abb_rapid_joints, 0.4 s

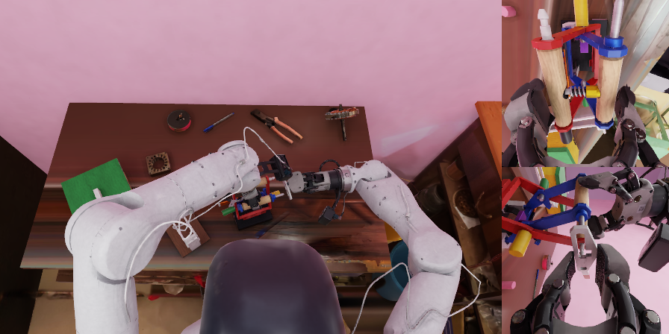R joints 0 -51 -24 -54 -80 32 -83, 474 -115 194, -14 99 2, -9 -3 100, 24. L joints 128 91 -129 -84 -42 -20 -44, 448 -5 192, 13 -15 -98, -94 -32 -8, 77. Camera 78 14 1111, 45 -2 -90, -1 -100 1
T_ROB_R: MoveAbsJ [0.0,-50.8,-23.7,-54.4,-79.9,31.6,-82.7], vmax, fine, tool0;
T_ROB_R: g_MoveTo 23.7;
T_ROB_L: MoveAbsJ [127.9,91.0,-129.1,-84.1,-41.7,-19.7,-44.2], vmax, fine, tool0;
T_ROB_L: g_MoveTo 76.8;

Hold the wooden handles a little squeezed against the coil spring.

T_ROB_R: g_MoveTo 0.0;
T_ROB_L: MoveAbsJ [127.7,91.4,-128.9,-85.0,-41.2,-19.0,-43.6], vmax, fine, tool0;
T_ROB_L: g_MoveTo 65.3;
